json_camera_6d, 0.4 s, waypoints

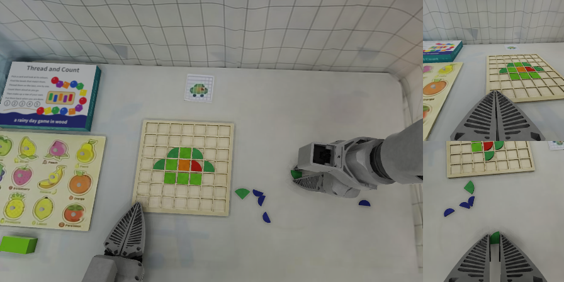R 201 77 664, -24 20 95, 16 -96 24, 19. L -164 151 650, 13 -71 69, 99 14 -5, 0. Camera 683, -2 -24 -97
{"right": {"position": [0.201, 0.077, 0.664], "rotation": [-0.958, -0.210, -0.196, 0.161, -0.957, 0.240], "gripper": 0.019}, "left": {"position": [-0.164, 0.151, 0.650], "rotation": [0.057, -0.691, -0.721, 0.989, 0.135, -0.052], "gripper": 0.000}}

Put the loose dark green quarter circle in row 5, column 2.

{"right": {"position": [0.176, 0.073, 0.646], "rotation": [-0.958, -0.210, -0.196, 0.161, -0.957, 0.240], "gripper": 0.018}, "left": {"position": [-0.164, 0.151, 0.650], "rotation": [0.055, -0.690, -0.722, 0.989, 0.135, -0.053], "gripper": 0.000}}
